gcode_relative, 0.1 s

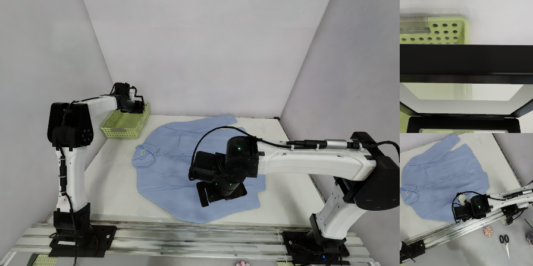R 91 -57 153, 21 8 -98, -30 95 1, 93. L 616 381 143, 77 -1 -63, -2 -100 -1, 70. Camera -172 4 652, 75 1 -66, 2 -100 2

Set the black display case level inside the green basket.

T1 G91 G1 X-13.8 Y-4.0 Z-2.0 A-0.4 B0.9 C0.3 S93.4
T2 G91 G1 X4.8 Y12.6 Z-1.5 A0.0 B0.1 C0.1 S64.4
